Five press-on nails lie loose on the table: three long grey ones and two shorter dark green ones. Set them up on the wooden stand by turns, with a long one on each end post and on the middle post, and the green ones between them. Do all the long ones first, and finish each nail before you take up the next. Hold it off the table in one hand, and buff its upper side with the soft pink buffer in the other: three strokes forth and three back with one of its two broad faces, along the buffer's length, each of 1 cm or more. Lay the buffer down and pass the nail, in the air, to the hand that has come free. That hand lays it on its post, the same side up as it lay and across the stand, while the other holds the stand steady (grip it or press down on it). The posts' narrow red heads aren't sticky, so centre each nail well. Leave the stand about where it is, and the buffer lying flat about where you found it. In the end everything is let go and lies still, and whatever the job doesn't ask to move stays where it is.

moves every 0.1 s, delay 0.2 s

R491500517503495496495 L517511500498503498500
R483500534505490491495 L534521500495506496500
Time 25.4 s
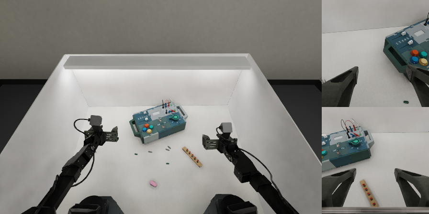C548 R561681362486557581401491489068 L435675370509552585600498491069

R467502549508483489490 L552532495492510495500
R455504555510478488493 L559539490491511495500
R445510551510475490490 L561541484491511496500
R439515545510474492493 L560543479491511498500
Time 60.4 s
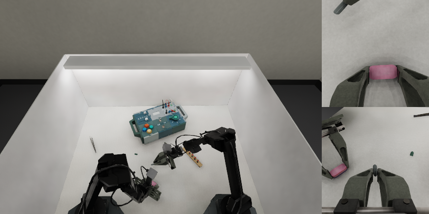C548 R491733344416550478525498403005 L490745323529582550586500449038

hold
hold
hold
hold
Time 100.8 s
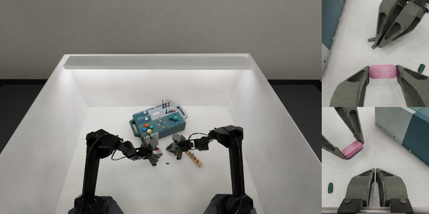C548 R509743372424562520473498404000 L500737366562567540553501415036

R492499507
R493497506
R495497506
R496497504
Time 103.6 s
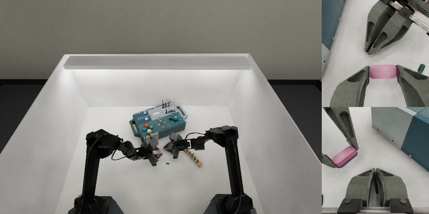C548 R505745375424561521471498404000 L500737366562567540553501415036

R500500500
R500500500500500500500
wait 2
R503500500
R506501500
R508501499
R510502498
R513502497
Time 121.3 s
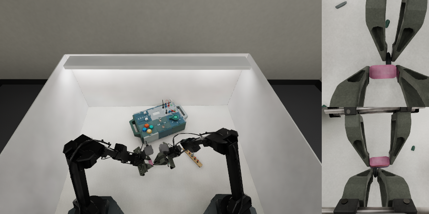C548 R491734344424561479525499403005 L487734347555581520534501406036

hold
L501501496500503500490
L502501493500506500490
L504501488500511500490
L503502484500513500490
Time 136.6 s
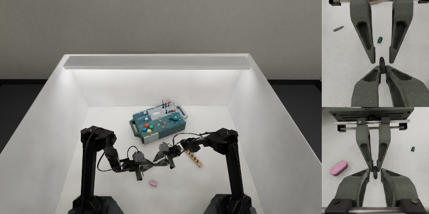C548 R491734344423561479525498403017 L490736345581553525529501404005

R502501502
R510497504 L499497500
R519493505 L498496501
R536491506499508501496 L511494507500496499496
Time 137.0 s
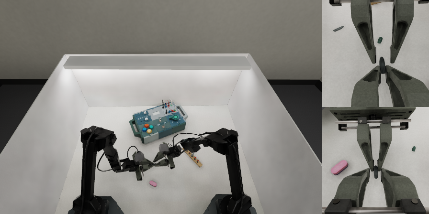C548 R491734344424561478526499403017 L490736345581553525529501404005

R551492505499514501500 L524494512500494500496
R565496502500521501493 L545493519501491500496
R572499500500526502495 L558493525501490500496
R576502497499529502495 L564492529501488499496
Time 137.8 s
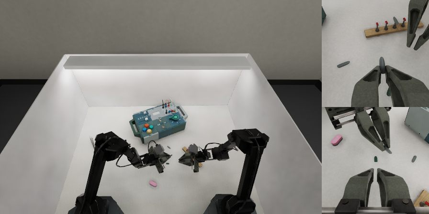C548 R526732348420559510488500401003 L514732357576552538544502410005

R558505494499523502500 L550497524500489499496
R538511492498515502500 L538503520500492500496
R524518491497510502500 L530508516500495500496
R510519492497505502500 L518511512
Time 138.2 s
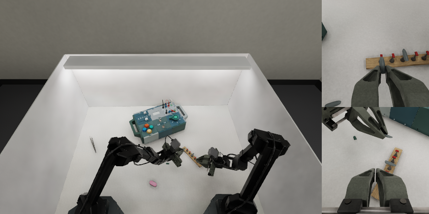C548 R553733350427557538455502411000 L536731367569553549558500419005

R502518492498502502500 L512510509
R500512495 L507505506
R499506496 L505500504
R500503497 L504497503
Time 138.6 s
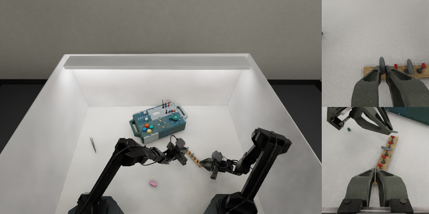C548 R557739348429557541450500413000 L541736370567554551561500421005

R500502498 L504497503
R500502498 L504496503
R501502498 L504496503
R501501498 L502498502
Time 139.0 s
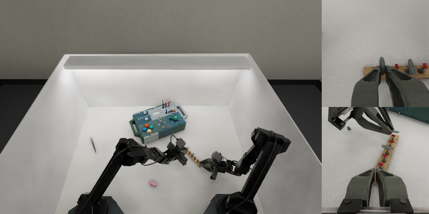C548 R557740348429557541450500414000 L541736371567554551561500421005

L502499501
hold
hold
hold
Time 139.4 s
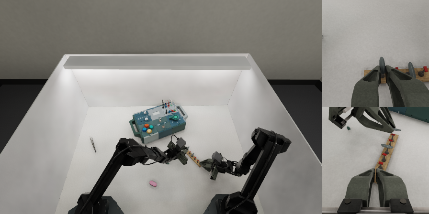C548 R558740348429556542449499414000 L542736371567553552561500421005

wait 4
R499503499
R499506498
R499506499
R499505500
R500504501
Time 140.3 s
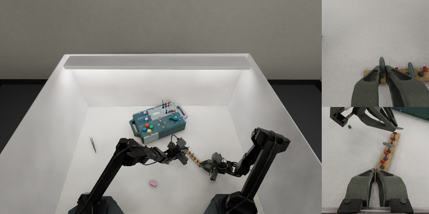C548 R557741347428557541450499414000 L542736371567553552561500421005

R500504502
R501504502
R501504503
R501504503
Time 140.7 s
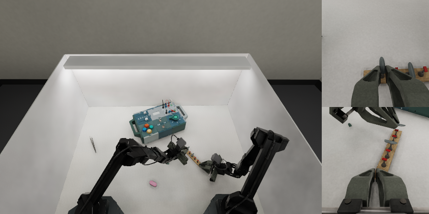C548 R557743346428557541449498414000 L542736371567553552561500421005

R500500500
R500500500500500500500
hold
hold
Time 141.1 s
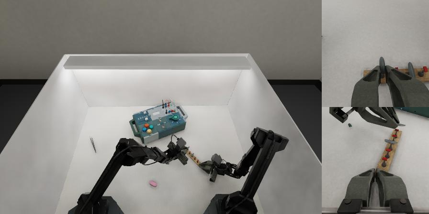C548 R557743346428556542449498414000 L542736371567553552561500421005

R500501501
R500502501
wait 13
L499502500
L498504500
L497506500
L497507500
L497506501
L498505500
L498503501
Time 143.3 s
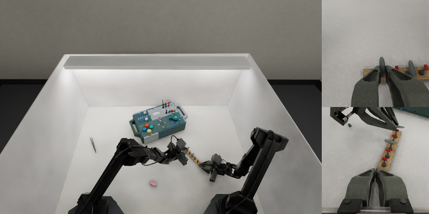C548 R557743346428555542449498414000 L542737371568553552560500420005

L497502501
hold
L498502501
L498502501
L498502500
L498500501
L498500501
L498500502
L498501501
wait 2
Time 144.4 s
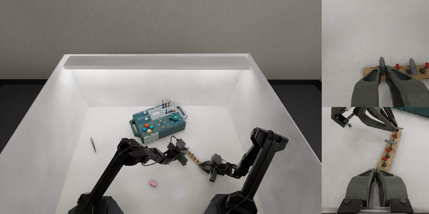C548 R557743346428555542449498414000 L542738371568553552560501420005

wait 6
L500501499
hold
L500502498
L500501498
L501500497
L501501497
L501501498
L502500498
L502500498
hold
hold
hold
L501501500501502500496
hold
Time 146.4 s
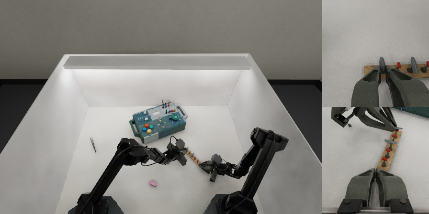C548 R557743346428555542449498414000 L541738371567553552561500421005

hold
L500501502
hold
L501499502
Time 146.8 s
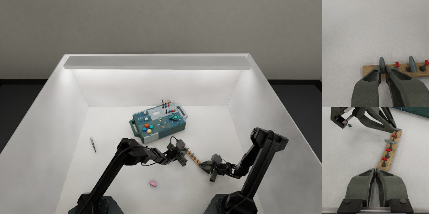C548 R557743346428555542449498414000 L541739371568553551560501420005

L499499503
hold
L501499502
L501499502
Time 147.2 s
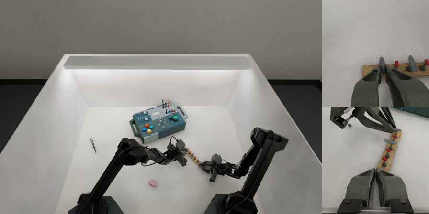C548 R557743346428555542449498414000 L541739371568553551559501420005

L501498502
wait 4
L500500500
L500502500
L499502501
L499504500
L500504500
L499504500
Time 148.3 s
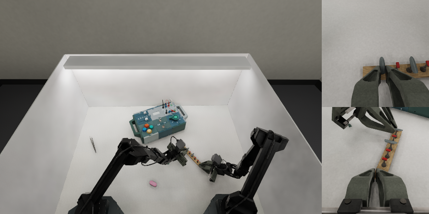C548 R557743346428555542449498414000 L542739371568552551559501420005

L500500500
hold
hold
L499499499
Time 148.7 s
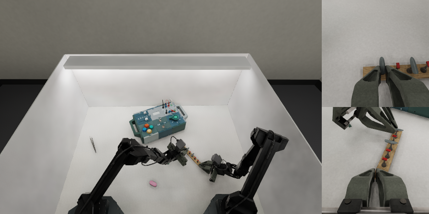C548 R557743346428555542449498414000 L542739371568552551559501420005

hold
L499500499500500500514
L499499500500500499512
L500499499500500500508
hold
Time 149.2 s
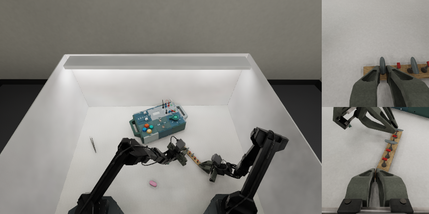C548 R557743346428555542449498414000 L542739372568552551560501420012

hold
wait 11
R500490500 L495493496
R500479500 L490487493
R492470506500501499514 L477482483499497500510
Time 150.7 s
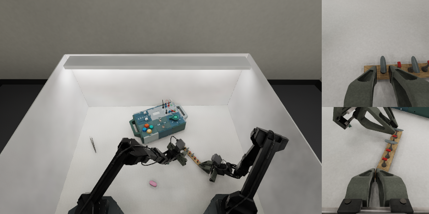C548 R557743346428556542449498414000 L541739371568552551560501420016

R482467509500502498507 L467482473498496502510
R465479518498503497509 L456488461497492504519
R454492525498505495500 L448496452495489506515
R448500530497506495511 L444501446493486506522
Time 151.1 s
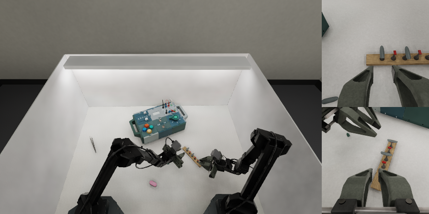C548 R556735349430557543446498416008 L534734366566553553562501421025

R448501534497507495508 L441504445492485507515
R449500538498509495508 L440504446492485507514
R449499539498509495500 L439505446492486507508
R452499536498508496500 L443506451493487507500
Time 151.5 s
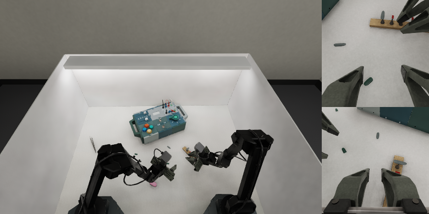C548 R539736357437564544441498419019 L517732348554561558573500432053

R456500533498508497500 L448506456493488506500
R466499526499506498500 L458512466494490505500
R472498520499504499500 L466517474495492505500
R484497513 L478519486497495504500
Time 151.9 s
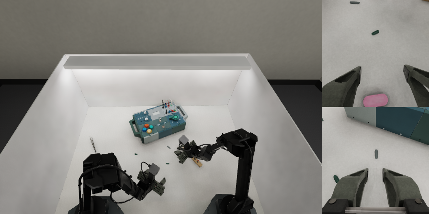C548 R521737369447570547433499426023 L497732328541569559583499445060

R490495509 L485523493498498504500
R494495506 L490518497499499503500
R494495505 L492512498499500503500
R494494505 L493509498499500503500
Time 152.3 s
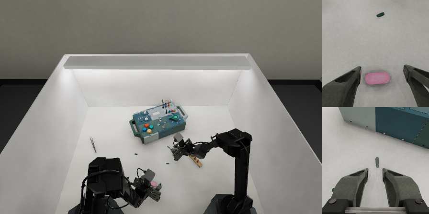C548 R517738371450572548431499428023 L492735323537571559586498449060

R494495504 L492509498499499503500
R495495503 L491509498499499504500
R496496502 L492509498499499503500
R499498501 L494507498
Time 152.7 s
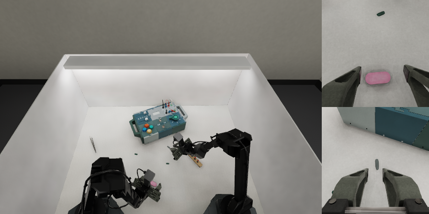C548 R517738372449572548431499428023 L492737323537571560586498449060

R499497502 L496505499
R500497502 L498502500
R500497501
R499498501
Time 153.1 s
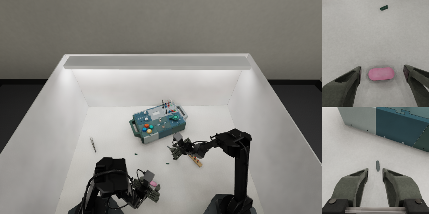C548 R516737373449571548431499428023 L491738323535573559586500449060

hold
R499498501
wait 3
L501507501500498500500
L502515502500496500500
L503517502500497500500
L506514501
L507507501
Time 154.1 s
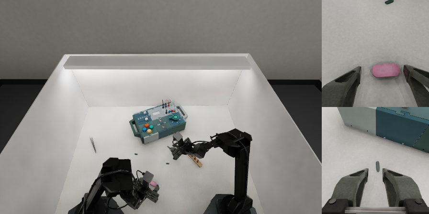C548 R516737373449571548431499428023 L489742323532573560588501452060

L508502500
L507500501
L506500500
L506500500
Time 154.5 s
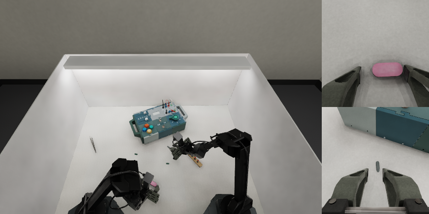C548 R516737373449571548431499428023 L489745323532573560588501452060

L505500500
L505500500
L504500500
L504500499
L503500500
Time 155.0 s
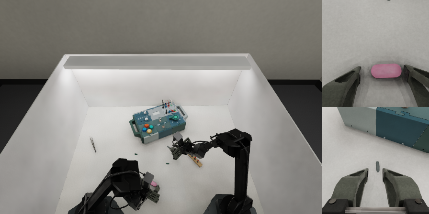C548 R516737373449571548431499428023 L489745323532573561588501453060

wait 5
L502499500
L501498500
L501498500500500500460
L501499499500500500460
L501499499500500500460
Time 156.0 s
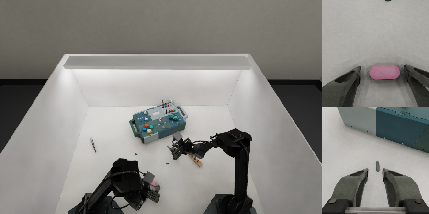C548 R516737373449571548431499428023 L490745324532573561588500453054

L501499500500501500465
L501499499500501500465
L501499500500500500465
L501490502500501500490
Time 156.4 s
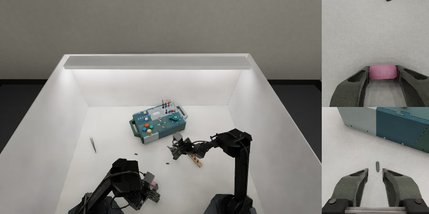C548 R516737373449571548431499428023 L490745323532573561588500453036

L502481504
R501501501 L507481525503507498490
R501502502500499500500 L509486545505510497490
R501503502500498500500 L510492560507513496490
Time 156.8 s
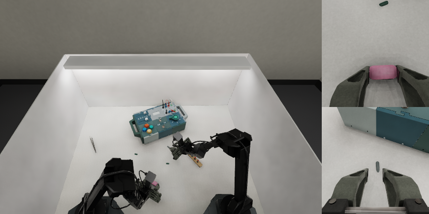C548 R516737373449571548431499428023 L492742323534573559587500451036

R502504503500498500500 L516492565507515494490
R503506503499498500500 L519494565507518494490
R504507503499498500500 L518496566507518494490
R504509503 L518497565507518494490
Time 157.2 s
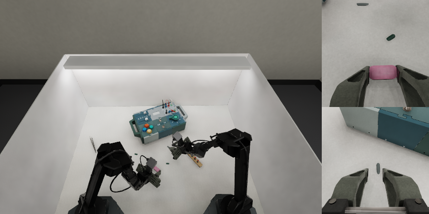C548 R515737373447570548433500426023 L496739341546567558579500438036

R504511503499499500500 L519497565506518493490
R504516502 L513497544504512495490
R503518501 L506497524503507498490
R503514500 L503498508502503499490
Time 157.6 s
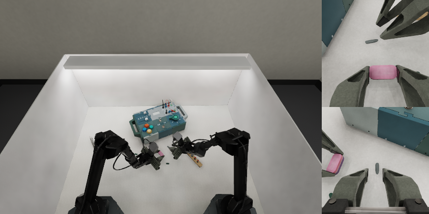C548 R515739374446570546435500424023 L502738366564559550562499422036

R503508500 L502498504
R503506500 L500498505
R503504501 L500496505
R503504500 L500497504
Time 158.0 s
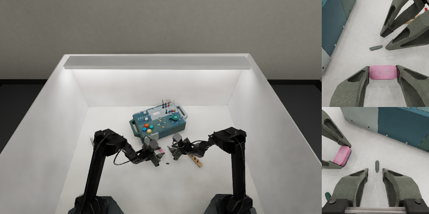C548 R515742374446570546435500424023 L503738369566558548558500419036

R502503500 L500497504
R502501501 L500497505
R502501500 L500498504
L499499503
